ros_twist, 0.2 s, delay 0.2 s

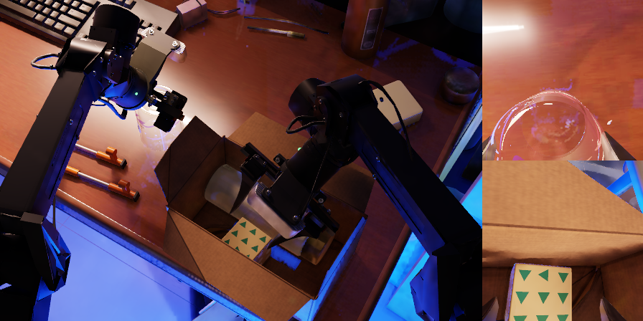R 352 7 107, -41 63 -65, 58 74 34, 69. L 576 172 85, 38 -25 -89, -54 -84 0, 74. Camera -5 6 874, 52 3 -86, 2 -100 -2

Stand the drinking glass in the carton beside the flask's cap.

right_twist: {linear: {x: 0.020, y: -0.006, z: 0.095}, angular: {x: 0.19, y: 0.05, z: -0.21}}
right_gripper: {position: 0.030}
left_twist: {linear: {x: -0.006, y: 0.001, z: 0.019}, angular: {x: -0.02, y: 0.02, z: -0.02}}
left_gripper: {position: 0.033}
